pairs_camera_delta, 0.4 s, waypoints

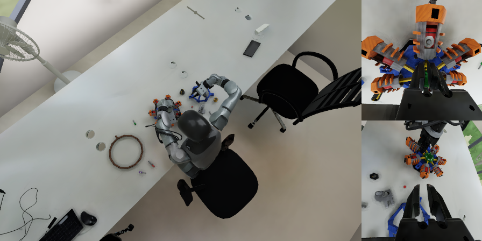R 80 -167 1194, -70 50 51, -65 -75 -15, 13. L -90 -33 1244, -11 35 93, -93 30 -22, 6. Camera 1235, -1 -30 -95

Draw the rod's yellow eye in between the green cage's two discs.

R: position x=+1 y=+0 z=+0 rotation rx=+0.5 ry=+0.3 rz=+0.0 grip=+1 | L: position x=+2 y=+1 z=+0 grip=+15
